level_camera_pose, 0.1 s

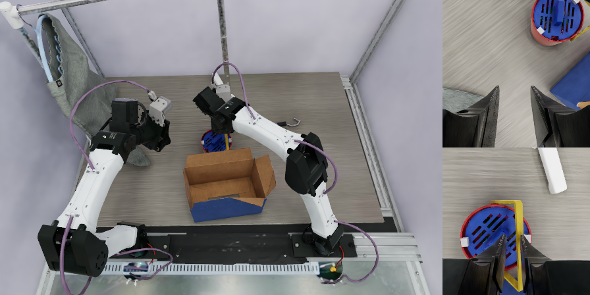R -6 813 559, 1 79 62, 100 -4 3, 17. L -197 739 475, 44 65 62, 82 0 -58, 36. Camera 950, -1 86 51, 100 2 0
R498703390501579562600496503017 L451685369544565562582500442036

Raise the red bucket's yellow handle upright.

R497706388499581559600497506000
